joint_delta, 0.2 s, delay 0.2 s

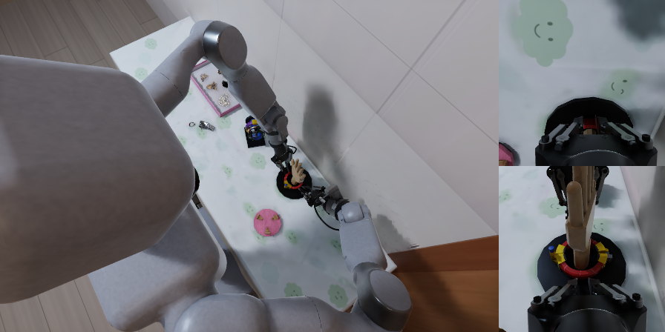R joints 8 60 -89 63 52 9 -36, 477 -13 21, -4 68 -73, 100 5 0, 16. L joints -32 -72 127 -78 100 6 -20, 470 80 22, 4 -44 -90, 100 8 0, 18. Camera 107 -174 1105, 21 31 -93, 83 -56 0

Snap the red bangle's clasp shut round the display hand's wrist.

R501504508513507507501501 L497499479489497508503501
